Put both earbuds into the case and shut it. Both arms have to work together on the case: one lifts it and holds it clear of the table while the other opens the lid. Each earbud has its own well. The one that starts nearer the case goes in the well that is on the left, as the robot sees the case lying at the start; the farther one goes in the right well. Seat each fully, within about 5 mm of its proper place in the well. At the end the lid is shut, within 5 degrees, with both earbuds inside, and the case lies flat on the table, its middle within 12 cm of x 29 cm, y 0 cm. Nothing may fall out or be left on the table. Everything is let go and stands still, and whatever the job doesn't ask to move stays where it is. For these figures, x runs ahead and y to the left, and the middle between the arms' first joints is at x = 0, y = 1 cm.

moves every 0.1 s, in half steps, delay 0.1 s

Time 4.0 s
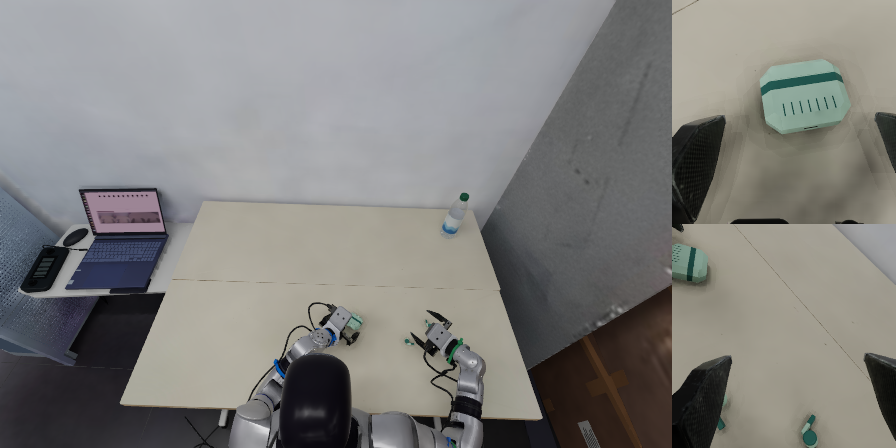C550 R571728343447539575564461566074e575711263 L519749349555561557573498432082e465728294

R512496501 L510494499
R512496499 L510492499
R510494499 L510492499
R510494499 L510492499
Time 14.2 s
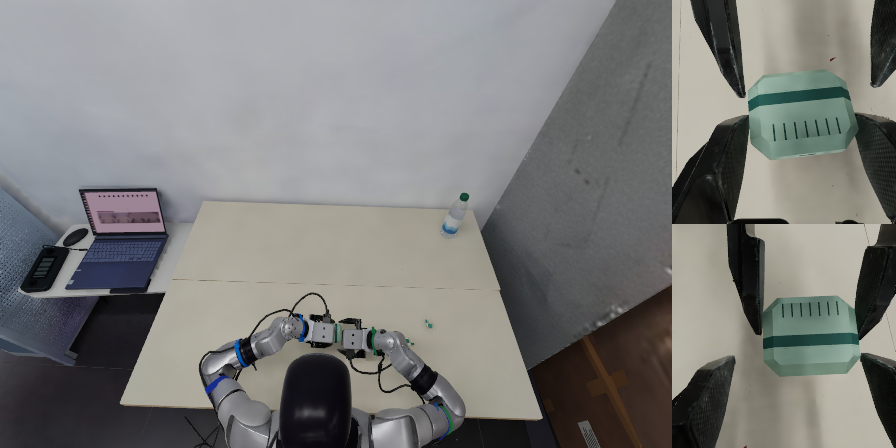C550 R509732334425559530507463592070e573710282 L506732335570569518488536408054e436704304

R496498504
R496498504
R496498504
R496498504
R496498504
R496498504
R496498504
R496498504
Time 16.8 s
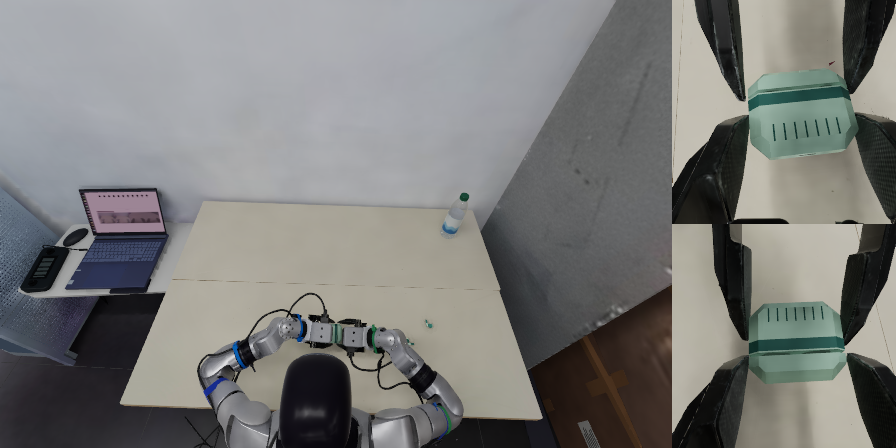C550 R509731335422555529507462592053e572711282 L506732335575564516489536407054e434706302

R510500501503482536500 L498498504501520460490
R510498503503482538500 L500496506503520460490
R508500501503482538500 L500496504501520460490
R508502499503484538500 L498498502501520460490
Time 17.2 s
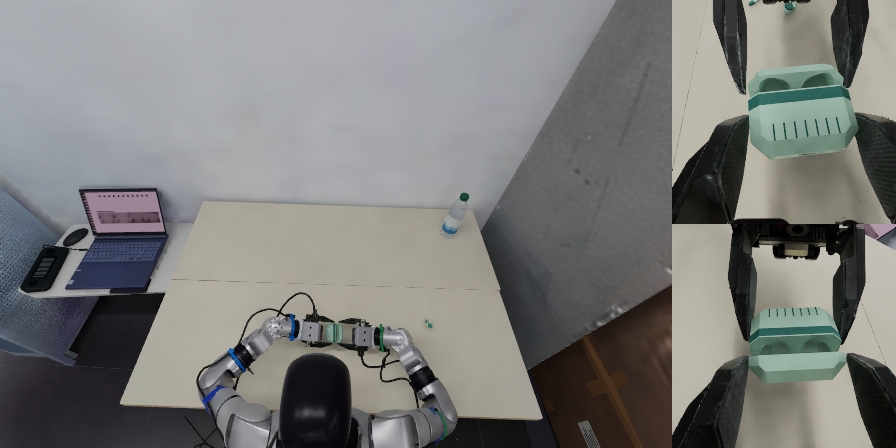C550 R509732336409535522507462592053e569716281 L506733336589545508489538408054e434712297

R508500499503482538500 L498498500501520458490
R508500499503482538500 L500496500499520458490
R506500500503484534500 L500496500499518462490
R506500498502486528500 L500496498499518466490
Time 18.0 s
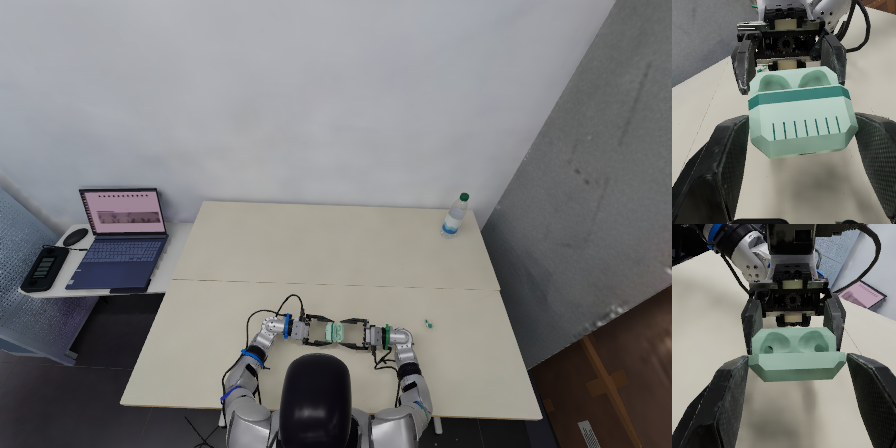C550 R509732336400503508507462592053e558723286 L507734337599511493489541410054e446720299

L502494496
L502494496
L502496496
L502496496
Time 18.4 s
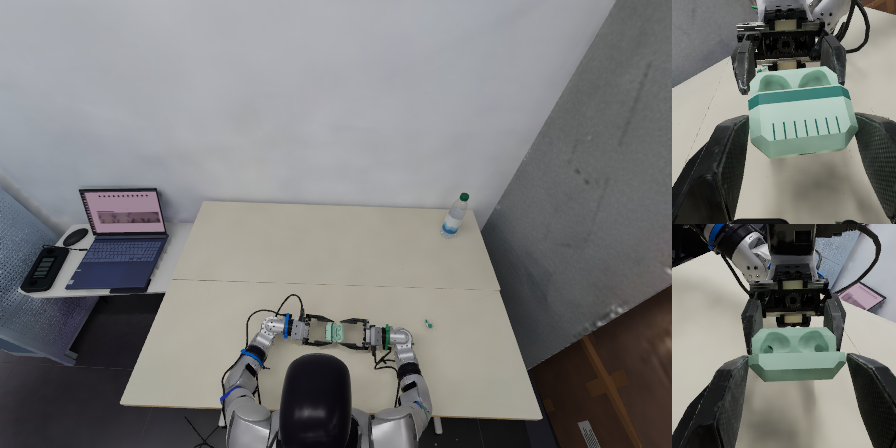C550 R509732336400502508507462592053e558723286 L506734336599511492488541410054e446720299

L502496496
L500496496
L500496496
L500496496
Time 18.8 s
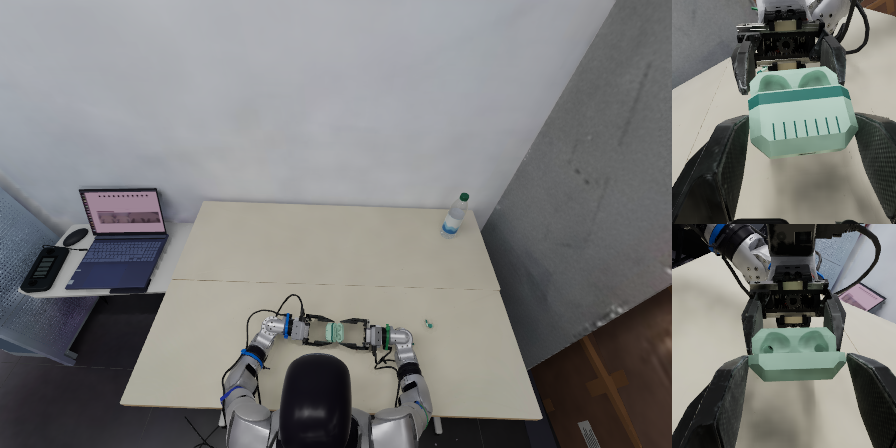C550 R510731336400502508506462592053e558722286 L507734336599511492488541410054e446720299

L500496498
L500496498
L500498498
L500498498
L500496498
L500496498
L500496498
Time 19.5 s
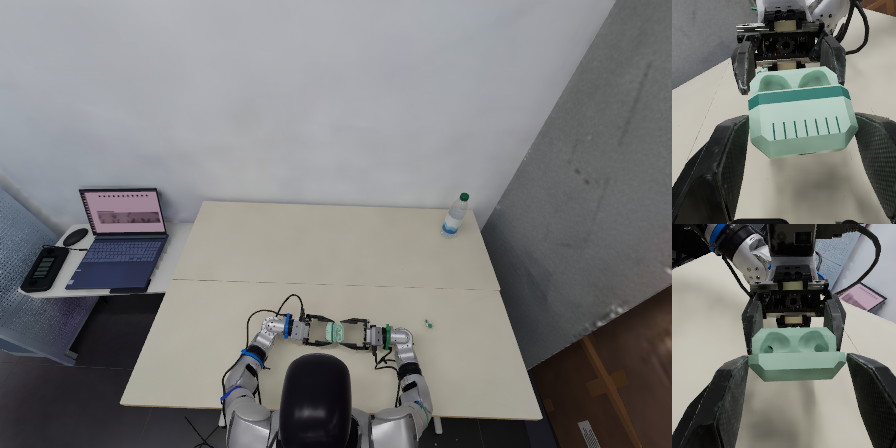C550 R510731336400502508506462592053e558722286 L507734336599511492488541410054e446720299

R500502500500500500520 L500496498
R500502500500500500520 L500496498
R498498500500500500512 L502496498
R496496500 L504496496
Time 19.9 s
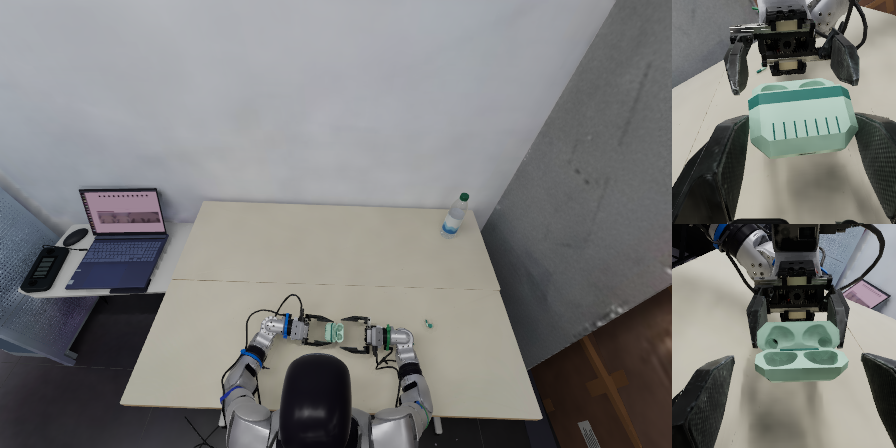C550 R510732336400504507505463593071e559722286 L506734336599511492488541410054e446720299

R496496500 L504498496
R494496500 L504498496
R494496500 L502500498
R522484496496510502500
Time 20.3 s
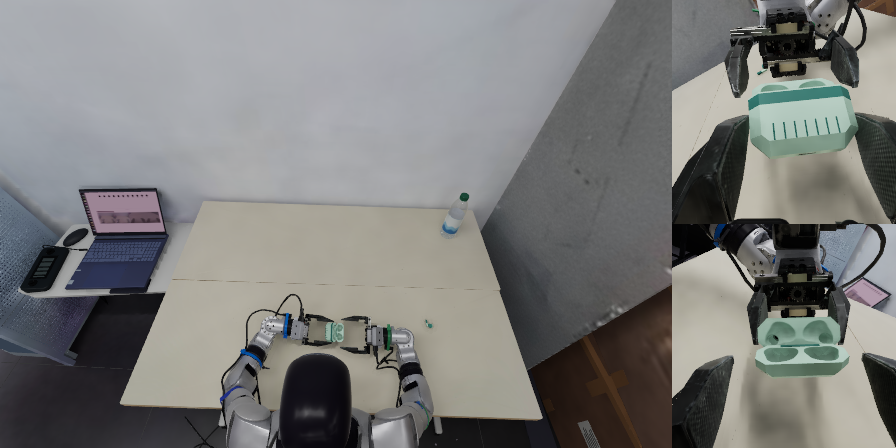C550 R511732336400504507505463593071e560722286 L506734336599511492488542410054e446720299

R548470494492520503500
R540466497494518506500 L504498496
R532464502495524508500 L504498496
R540470503488534507500 L504498496
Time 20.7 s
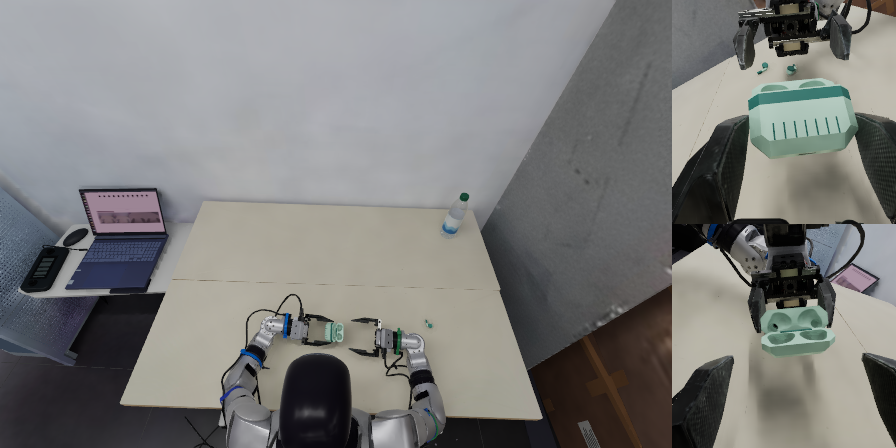C550 R518730334402506516513468594071e565720279 L506734336599511492488542410054e446720299

R552472500484540503500
R548468502484542505500
R550472504484544505500 L504502500506496500490
R550476504486544505500 L506502502512490497490
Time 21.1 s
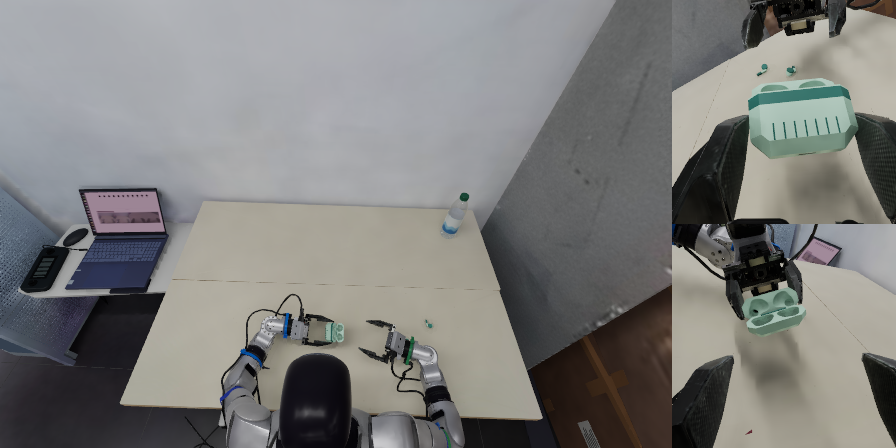C550 R528729333408511538535479591071e572716268 L506733336599510492489542410054e446720298

R551480506486544505500 L510504503516486499490
R553482506486544503500e520460452 L512502505516484499490
R553486506484544503495e517458457 L515500509518484499490
R551490506484544503495 L517500511518484499490
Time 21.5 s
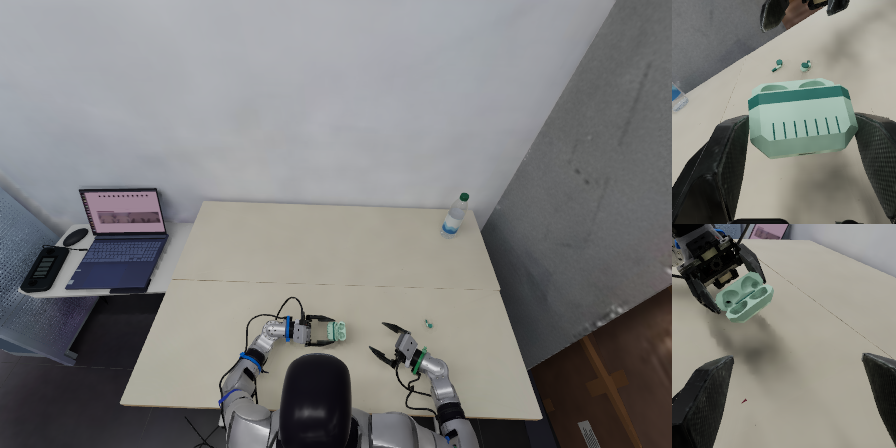C550 R538728333421517559558489581071e576709258 L508734337600510502497549413054e445721297

R551494508484546503493 L519500515518484499490
R551498506484546501495 L523498512518486497490
R549502506484546501494 L523500514518484497490
R549506506484544499500 L521500514518484499490
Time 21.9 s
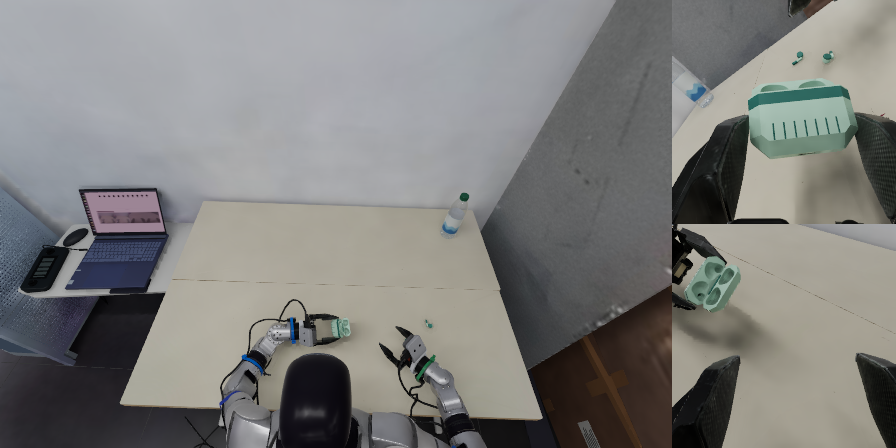C550 R547729333439525575577498563063e577703252 L512734340599508512506558419054e446722296

R547510507484544499495 L519500513518484499490
R546514505484544499500 L519500513518484499490
R544516503482546499495 L517502511518484499490
R542520503482546499500 L517500511518484499490
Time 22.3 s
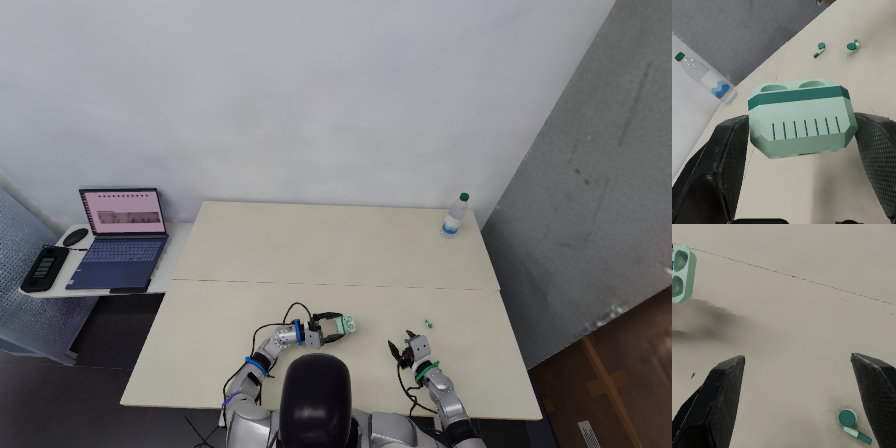C550 R555733334460535585591504541057e577700249 L515734343597505523514566426054e447724295

R540522501480546500500 L513500507518484499490
R538526501480546500500 L508500505518484497490
R536528499480544500500 L504500502512490497490
R532530500480544500500 L504498500506496500490
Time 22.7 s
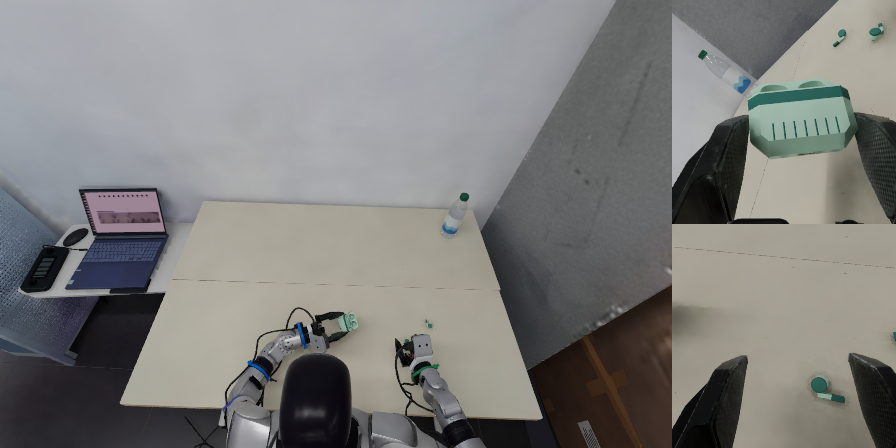C550 R561737334484545588599506515055e578700249 L517734345595501532521573435054e448726293

R530536496478546500500 L502498498
R526538496478546500500 L502498496
R516528493484530501500
R514528493484526501500
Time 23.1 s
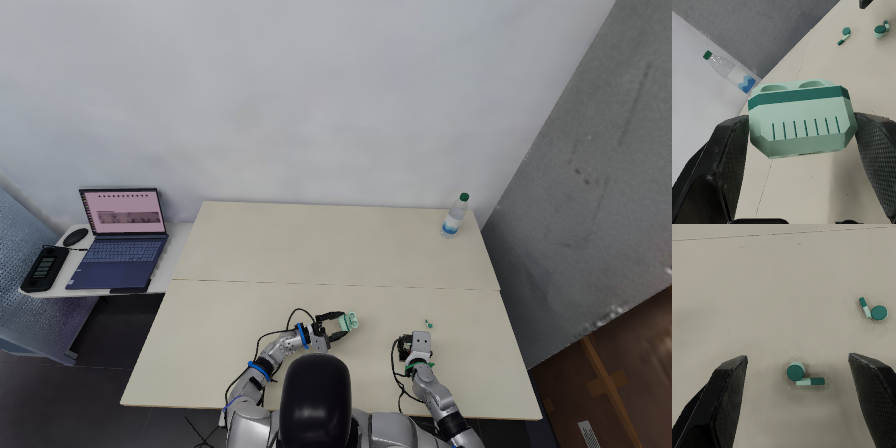C550 R566741335505555583599506490055e577704253 L517733345594501533522574436054e449726293

R514526495486528499500
R512524497486528499500
R511522491490520499500
R512520493490518499500
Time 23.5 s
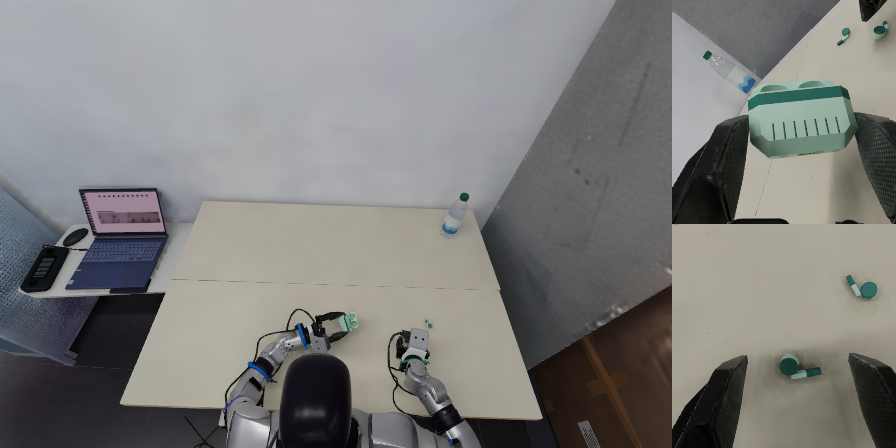C550 R567745335516561577597504476055e577708257 L517733345594501533522574436054e448726292

R510518497490520499500
R510518499490522501500
R510522495488524501500
R508518493492518501500
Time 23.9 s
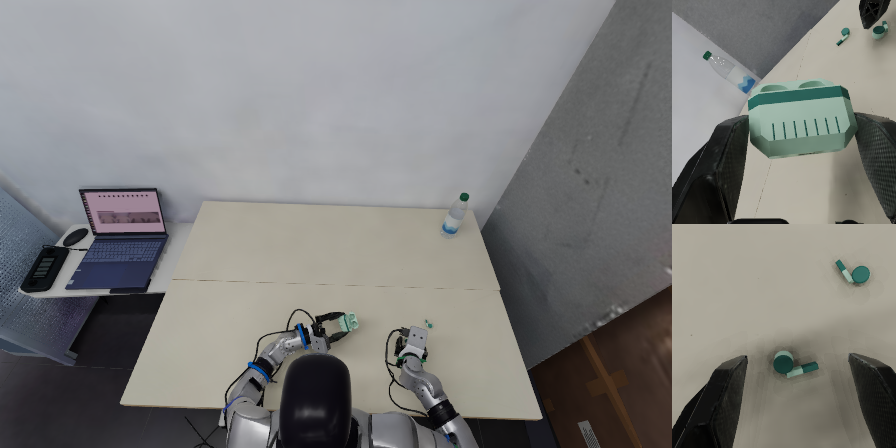C550 R568748335524565572594503466055e576710260 L517733344594501533522574436054e448726292

R506510494496510498500
R506506494498506498500
R504502498
hold
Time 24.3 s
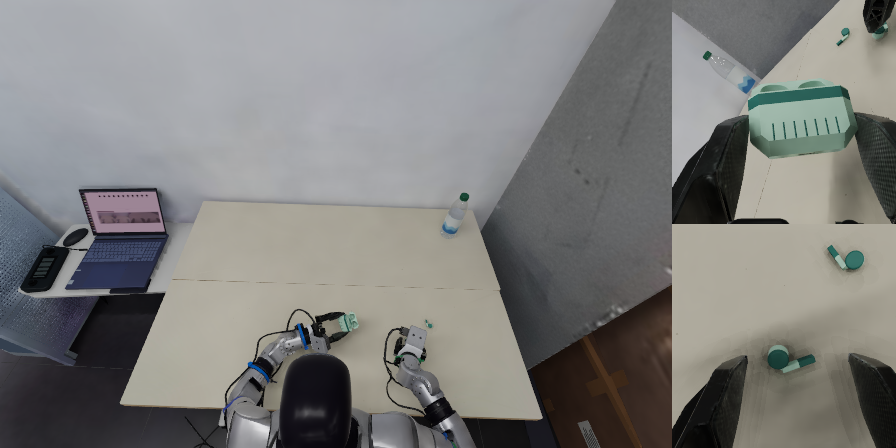C550 R568749334528567568592501461055e575712262 L517733344594501533522574436054e448726292

hold
hold
hold
R504500498
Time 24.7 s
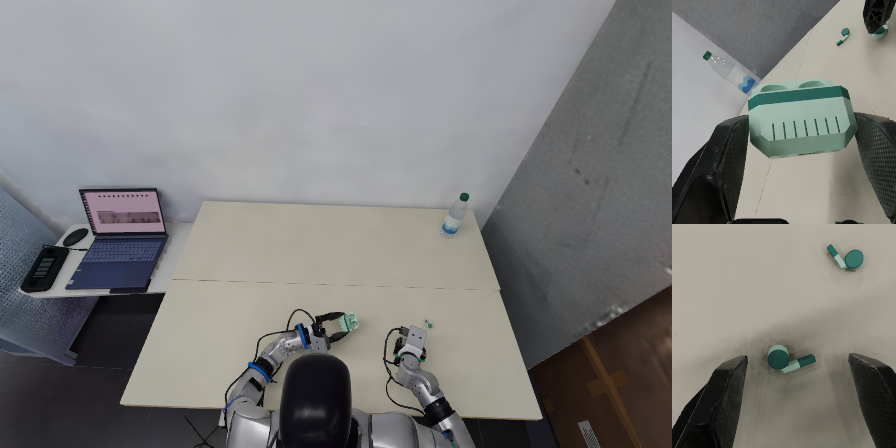C550 R568749334528567568592501460055e575712262 L517733344594501533522574436054e448726292

hold
hold
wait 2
R500506506
R501510508502502500500
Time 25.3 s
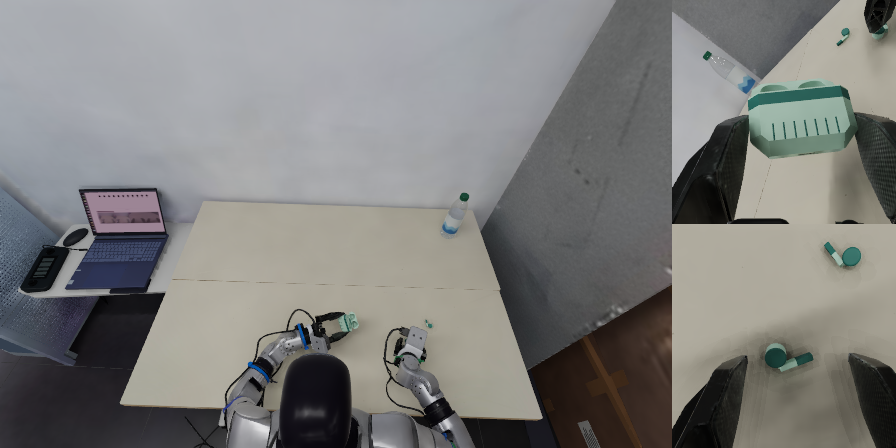C550 R569750334529568568591501460055e574713262 L517733344594501533522574436054e448726292

R501514510
R501514508500502500500
R501514508
R500512506
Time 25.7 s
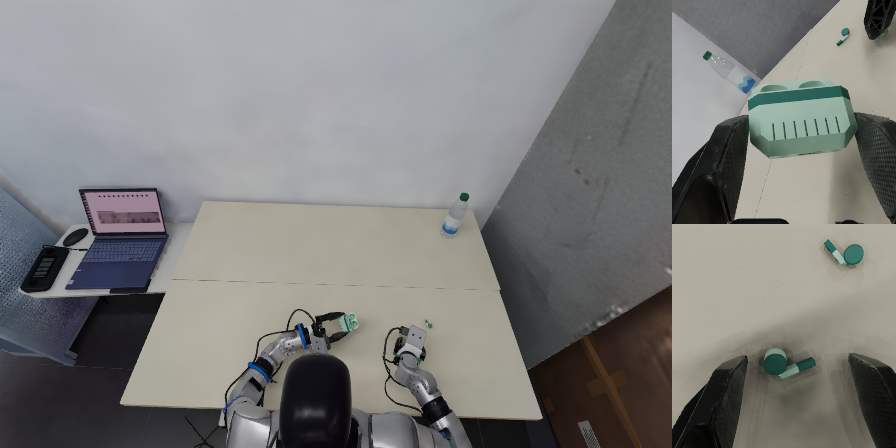C550 R569752335530567567591501458055e573714263 L517733344594501533522574436054e448726292

R500510506500502500500
R498506506
R498506504
R500504502
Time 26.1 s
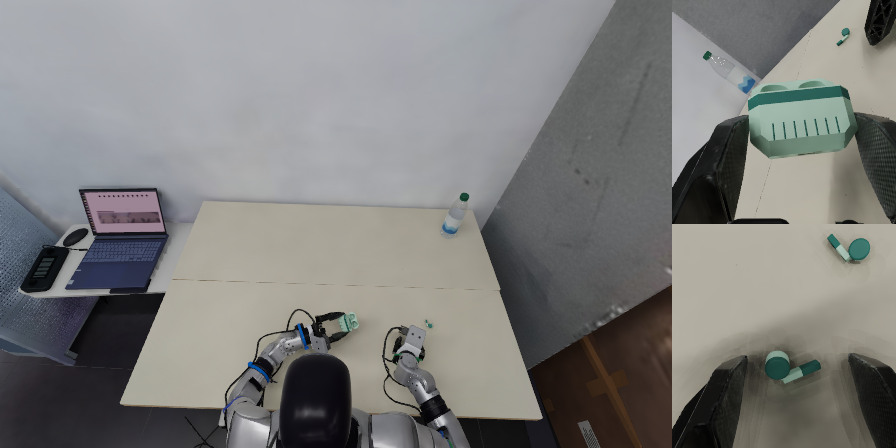C550 R569753336531568567590502457055e573715263 L517733344594501533522574436054e448726292

R498502502502500500494
R498500502502500500494
R498500502500500500488
R498502502500498500488
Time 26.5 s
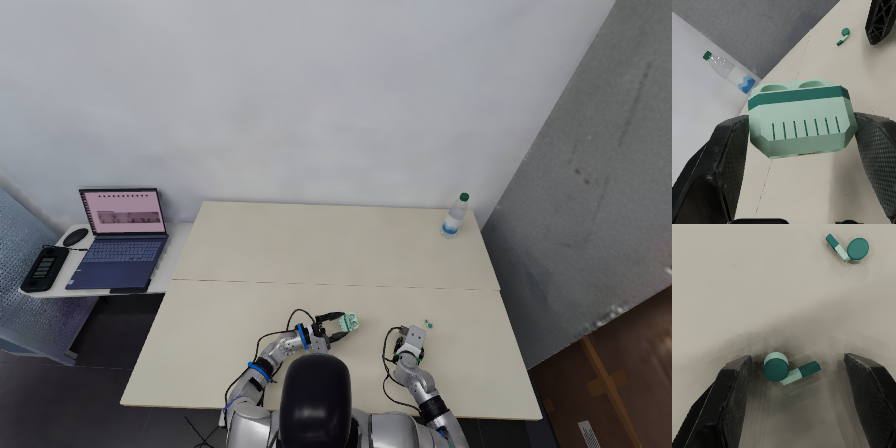C550 R569754336532567567590502456048e572716263 L517733344594501533522574436054e448726292

R498502500500498500488
R498502500500498500488
R498500500500500498488
R498500500500500498488
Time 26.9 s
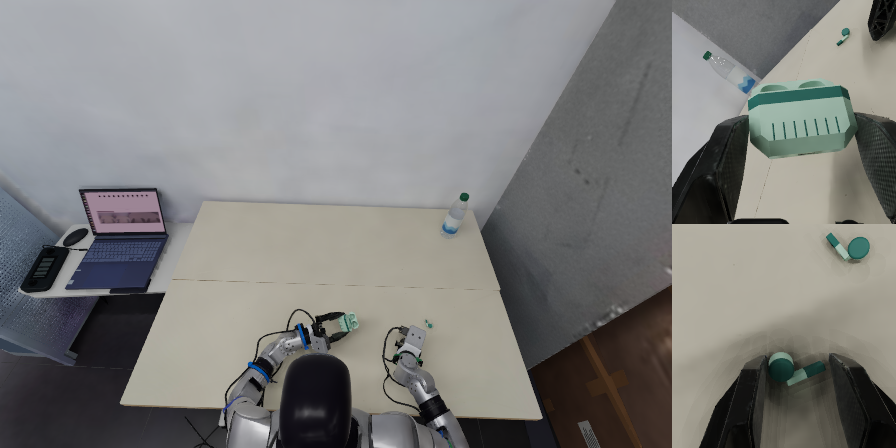C550 R569754336531567567590502456032e572716263 L517733344594501533522574436054e448726292

R498500500500498500488
R496500502500498500494
R496500502500498500494
R498500500500500500494
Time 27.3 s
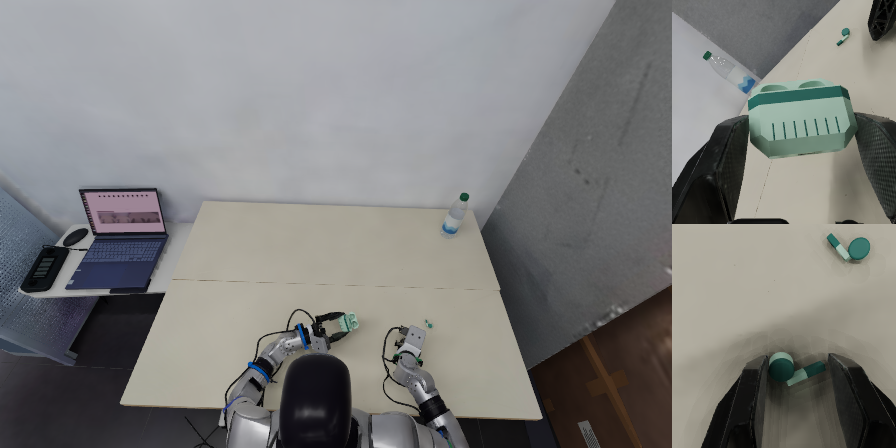C550 R569754336531567567590502456031e573715263 L517733344594501533522574436054e448726292

R498500500500498500504
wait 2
R498494502500484500500
R498488504500468500500
R498488504498460500500
R494488506500458502500
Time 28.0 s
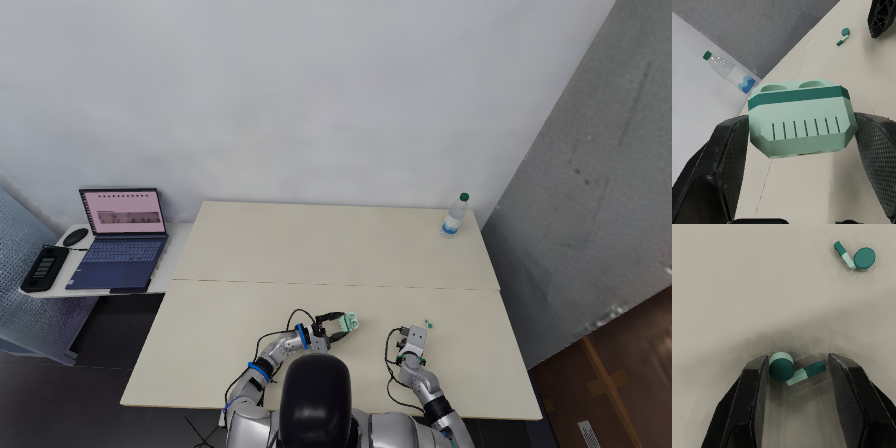C550 R570753337524567570594501467032e575712262 L517733344594501533522574436054e448726292

R496492506500458502500
R500494506500458500500
R500494506502458500500
R502496506500458500500
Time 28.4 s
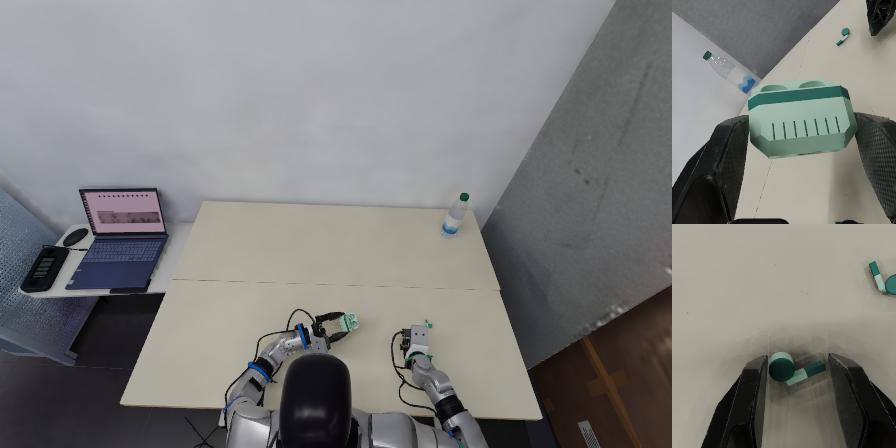C550 R568752337504568574600502493032e579705262 L517733344594501533522574436054e448726292

R503496508502458500500
R505496508502458498500
R502500506502458498500
R502500506502458498500
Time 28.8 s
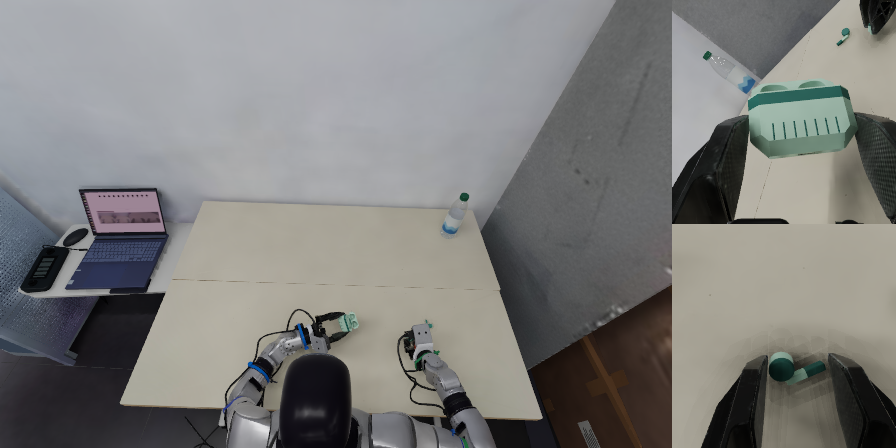C550 R568752338484567572598503519032e580700263 L517733344594501533522574436054e448726292

R504502506500458498500
R504506504500458498500
R506510502500458498500
R506514500500458498500
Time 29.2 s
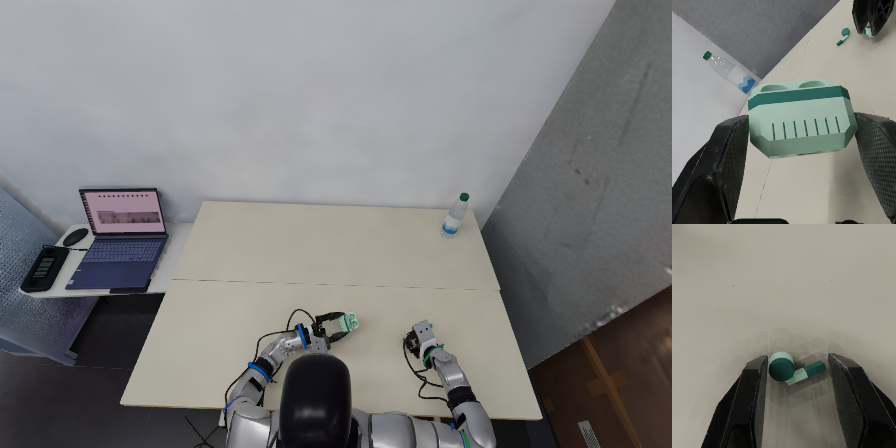C550 R567752340465566566589503545032e580700266 L517733344594501533522574436054e448726292

R506514500500474498500
R508512497498490498500
R506506498498498500515
R504500502500500500515
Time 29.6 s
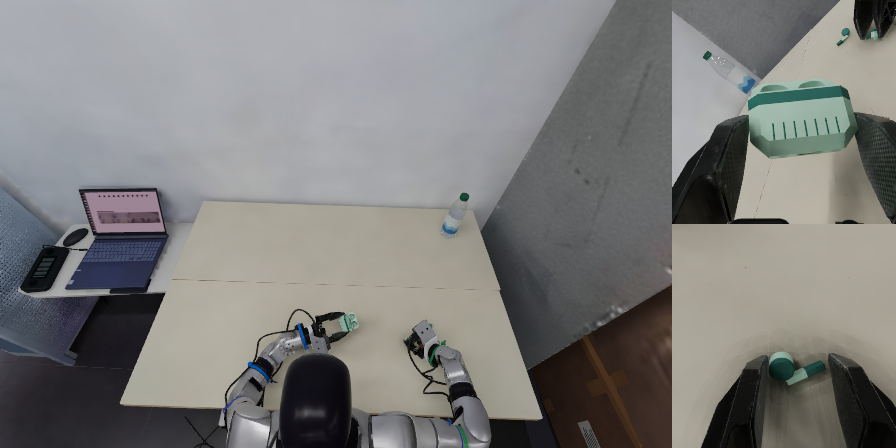C550 R567754340456567559582503558034e580701269 L517733344594501533522574436054e448726292

R504498502502500500510
R504498504
R504498504
R504498504
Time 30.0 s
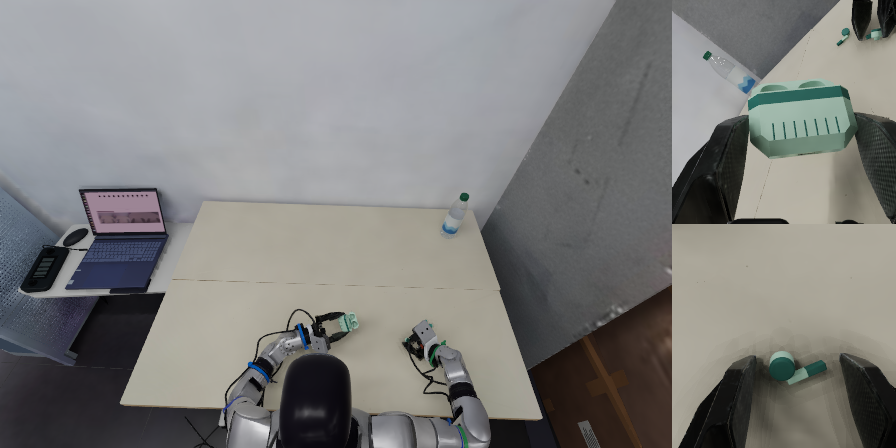C550 R567754340455567559581503558045e580702269 L517733344594501533522574436054e448726292

R502498502
R504480500
R506460498
R506460500500518502500
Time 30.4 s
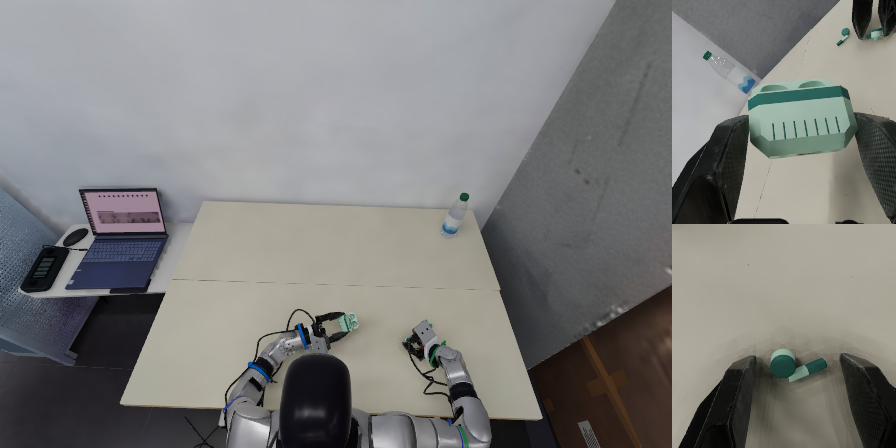C550 R567753339455568559581503559045e580701268 L517733344594501533522574436054e448726292

R503468508502534502500
R499478508502542502500
R498480506502544502500
R498482504502544502500
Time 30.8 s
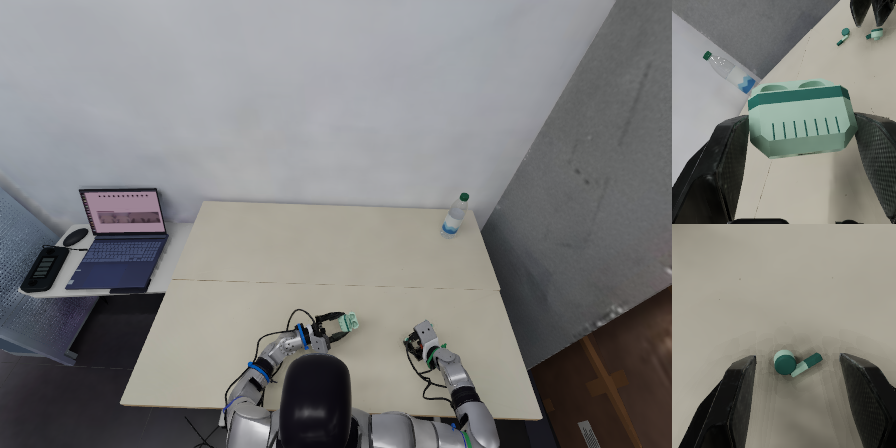C550 R568750338467568565590503543045e581697265 L517733344594501533522574436054e448726292

R498484504502544500500
R496486502502544500496
R496490498502544502500
R496494496502544502500e489534491
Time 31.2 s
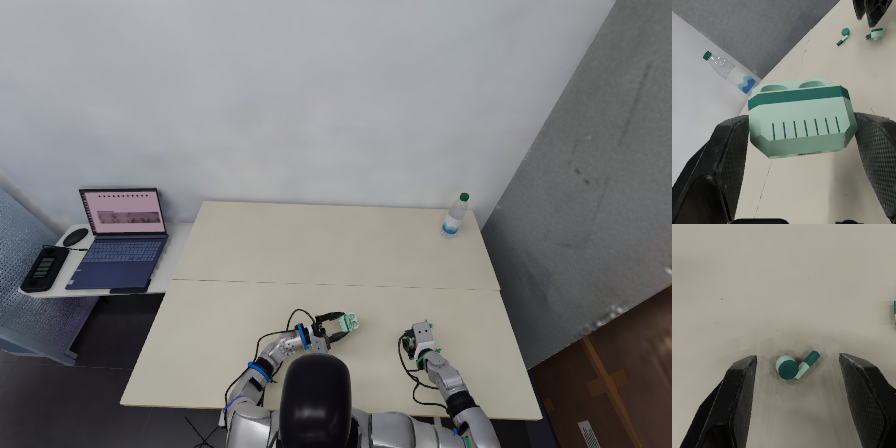C550 R567748338486567572598502517043e581698262 L517733344594501533522574436054e448726292

R496496494500544500500
R496498494498544500500
R496496494500544500500
R495500492500544500500
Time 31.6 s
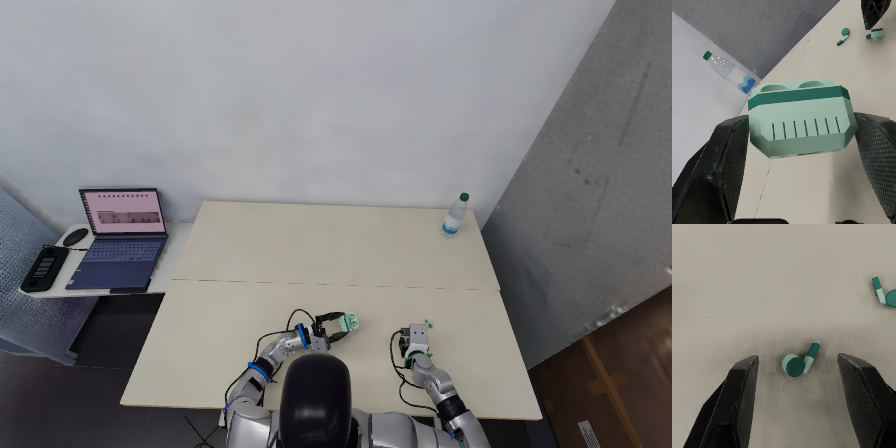C550 R567747337506567574599502490042e578705261 L517733344594501533522574436054e448726292

R493504490498542500500
R495504492498542500500
R495506492498542500500
R497506492498542500500
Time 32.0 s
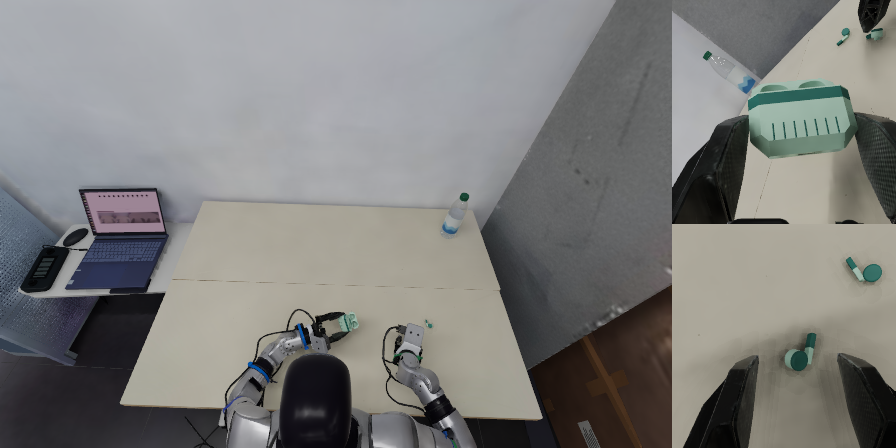C550 R566748336526567570593502464042e574713263 L517733344594500533522574436054e448726292

R498506494498542500500
R500504494498528500500
R502504496500512498500
R504502498
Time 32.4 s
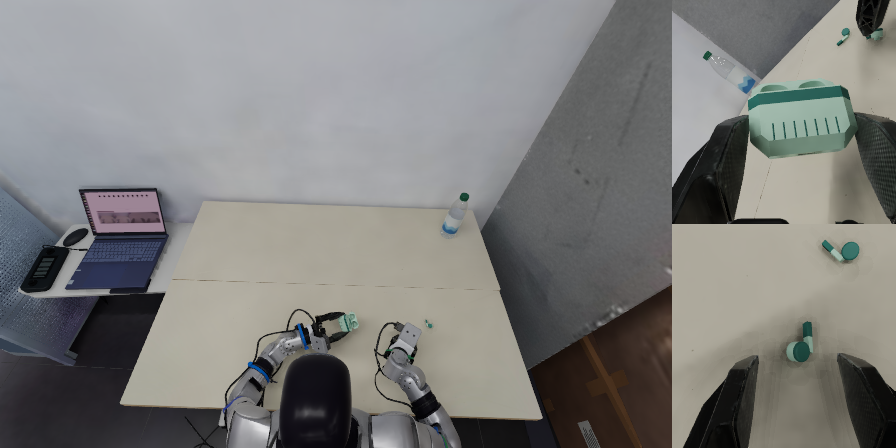C550 R565748335539567563584502445042e569719267 L517733344594500533522574436054e448726292

hold
hold
hold
R500510504
R501516508502500498500
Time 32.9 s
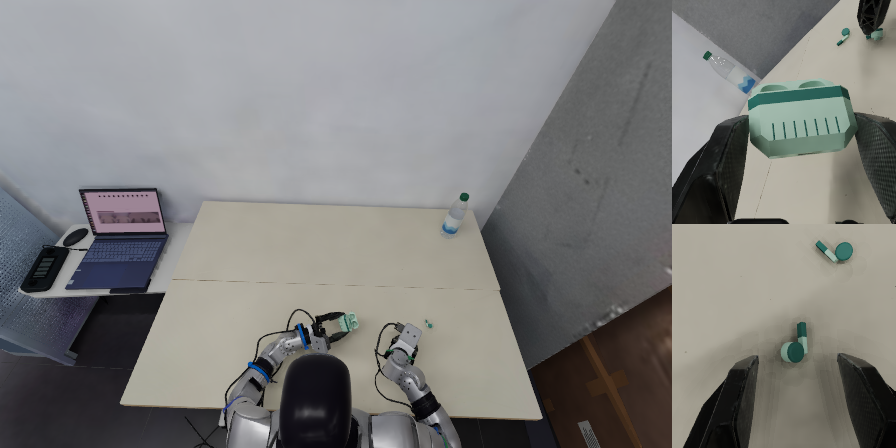C550 R566749335541567562583501444042e569719267 L517733344594500533522574436054e448726292

R501516510
R501514510
R503512510502498498500
R503512510
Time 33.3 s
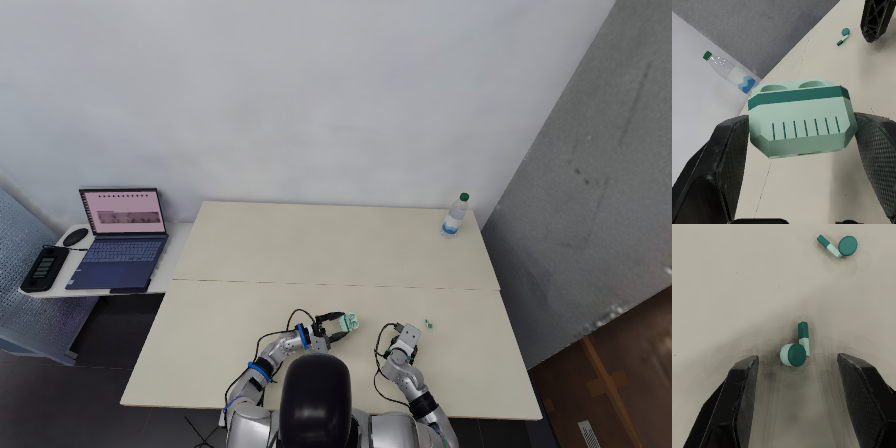C550 R567752336542566562583500444042e568720267 L517733344594500533522574436054e448726292

R501510508504498498500
R501510508
R500508506
R500506504
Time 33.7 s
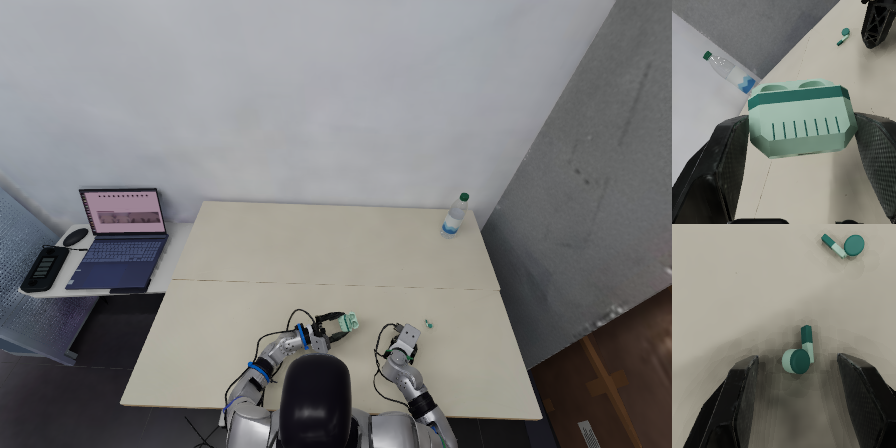C550 R567754337542565563583500445042e568721267 L517733344594500533522574436054e448726292

R498502502500500500494
R496502502500500500494
R496500500500500500488
R498500500500500500488
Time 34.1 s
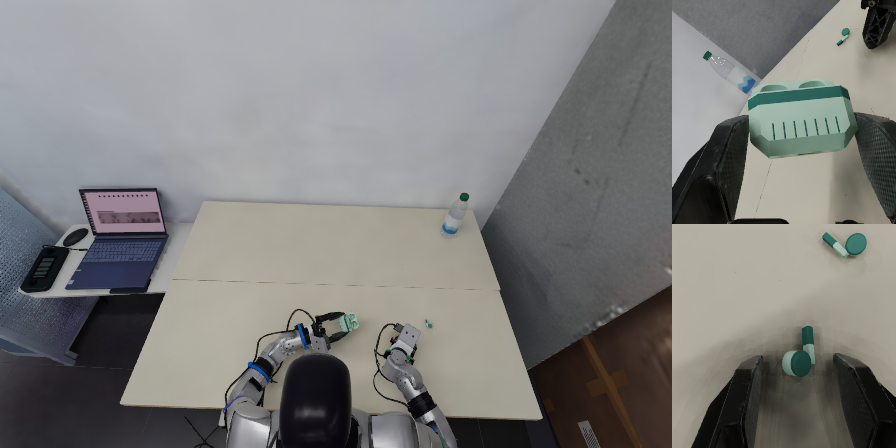C550 R567754337542565564583500445035e568721267 L517733344594500533522574436054e448726292

R498500500500500500488
R498500500500498500488
R498500500500498500488
R498500500500498500489
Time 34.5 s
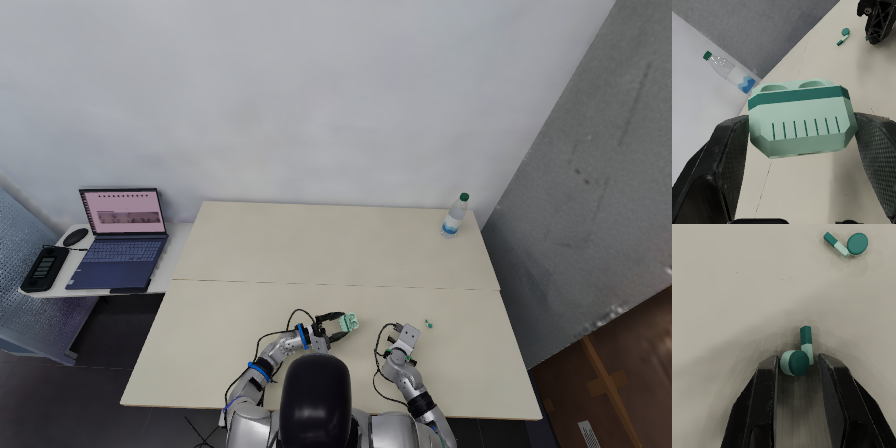C550 R567754337542565564583501445019e568721267 L517733344594500533522574436054e448726292

R498500500500500500490
R500500500500500500494
R500500500500500500494
R498500500500500500494
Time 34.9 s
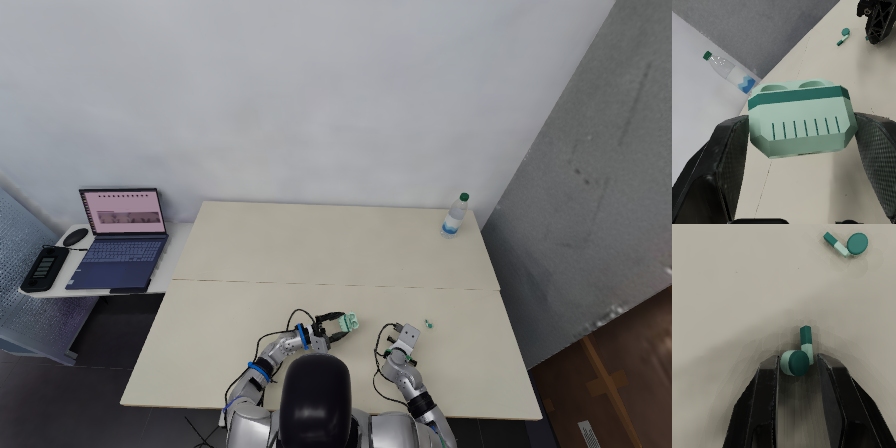C550 R567754337542565564583501445018e568720267 L517733344594500533522574436054e448726292

R500500500500500500504
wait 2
R496482502496486494500
R494464502491472491500
R486456507487462489500
R481456509487458489500
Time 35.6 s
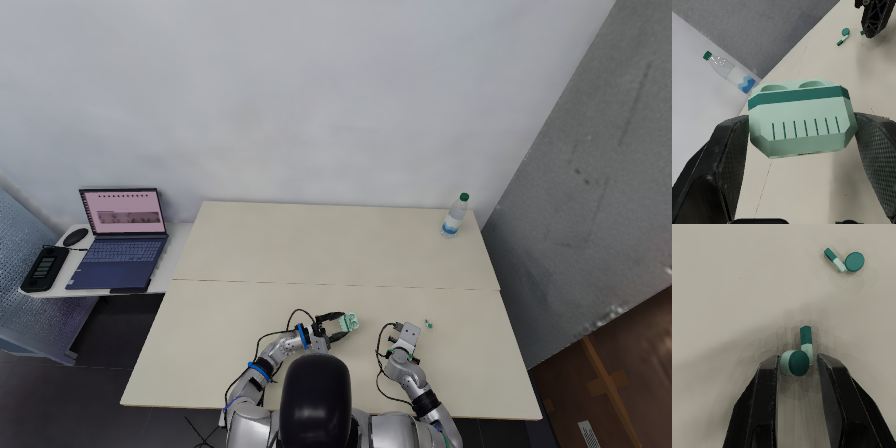C550 R568750338539565565588494453018e571717268 L517733344594500533522574436054e448726292

R477462510487456489500
R477464508489456489500
R473464510489456489500
R473464510489458487500
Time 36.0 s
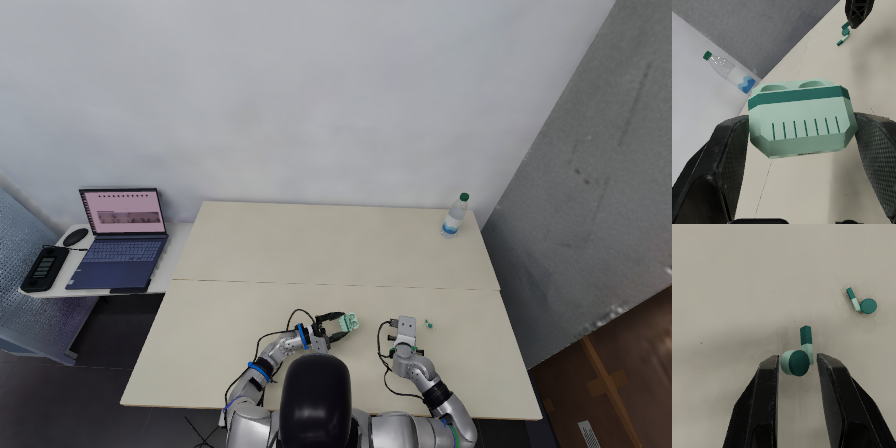C550 R565743340527567569596484478018e576709271 L517733344594500533522574436054e448726292

R473466510489458487500
R473470508489458485500
R470472506489456485500
R470474506491456485500
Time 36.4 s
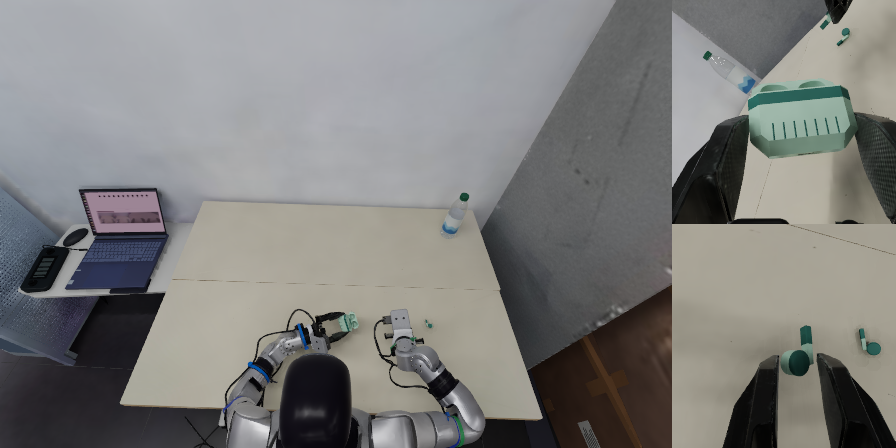C550 R560737342514569571597475505019e579701276 L517733344594500533522574436054e448726292

R470476504491458483500
R472474506493458482500
R472474506495458480500
R474476504495460480500
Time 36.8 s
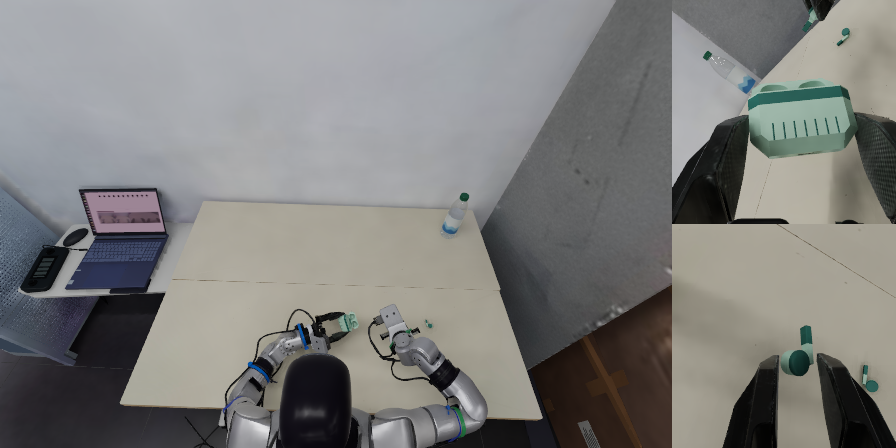C550 R553732344501571570589467532019e579695280 L517733344594500533522574436054e448726292

R472478504495460480500
R476480504497460480500
R476482504497460480500
R476480506499460480500
